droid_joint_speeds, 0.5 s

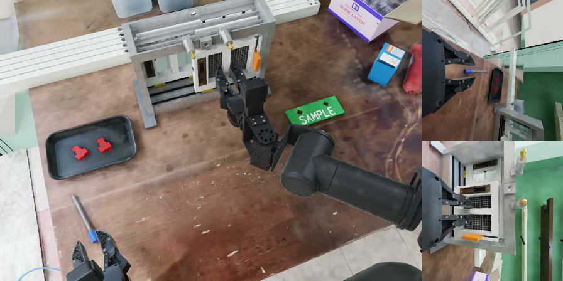R joints -27 -33 50 -91 -45 0 -43, 638 -169 116, 98 -3 -17, -3 -100 0, 21. L joints -17 65 -78 -131 54 -18 80, 359 243 62, 86 23 -46, 26 -97 0, 37. Camera 155 50 783, 42 -15 -89, -34 -94 0

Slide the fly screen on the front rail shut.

[0.01, -0.01, 0.00, 0.00, -0.01, 0.00, 0.01, 0.81, 0.00, 0.00, 0.00, 0.00, 0.00, 0.00, 0.00, 0.67]
